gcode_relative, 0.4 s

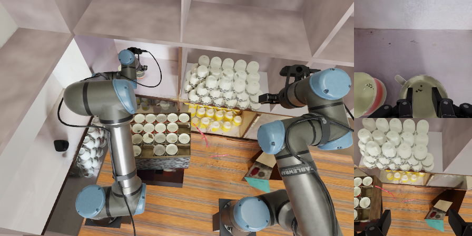R 376 -370 408, 46 -1 -89, 0 -100 1, 88. L 815 275 71, 55 -1 -84, -1 -100 0, 32. Camera -102 -25 1056, 51 3 -86, 7 -100 1

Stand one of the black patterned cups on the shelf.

T2 G91 G1 X0.2 Y0.4 Z-3.0 A0.1 B-0.1 C0.0 S61.8
